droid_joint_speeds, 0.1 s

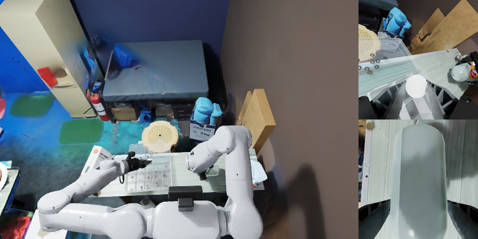R joints 28 -90 -65 -112 -84 -36 3, 342 -116 66, 17 -22 -96, -98 -8 -16, 70. L joints 155 7 -117 -108 -102 11 -22, 376 201 136, 43 -70 -57, -41 -72 56, 30. Camera -133 9 1284, 57 1 -82, -2 -100 -2

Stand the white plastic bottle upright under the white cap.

[0.13, 0.47, -0.05, -0.44, 0.18, 0.35, 0.70, 0.64, -0.10, 0.10, -0.09, -0.46, -0.28, 0.12, 0.76, 1.00]
